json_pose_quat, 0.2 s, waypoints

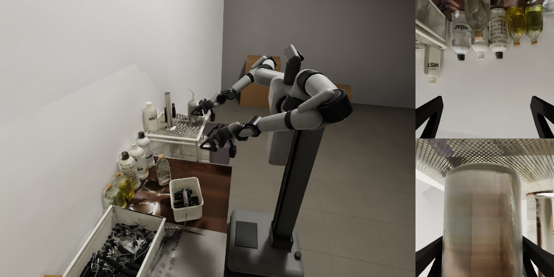R 482 -307 224, 87 -7 -49, 8 100 0, 69. L 330 196 353, 82 -18 -54, 21 98 0, 89. Camera 194 1086 982, 12 -82 -56, -99 -14 0
{"right": {"position": [0.482, -0.307, 0.224], "rotation": [0.504, 0.036, 0.862, -0.019], "gripper": 0.069}, "left": {"position": [0.330, 0.196, 0.353], "rotation": [0.477, 0.094, 0.873, -0.051], "gripper": 0.089}}

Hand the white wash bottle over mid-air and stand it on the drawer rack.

{"right": {"position": [0.482, -0.307, 0.223], "rotation": [0.503, 0.036, 0.863, -0.019], "gripper": 0.029}, "left": {"gripper": 0.090}}
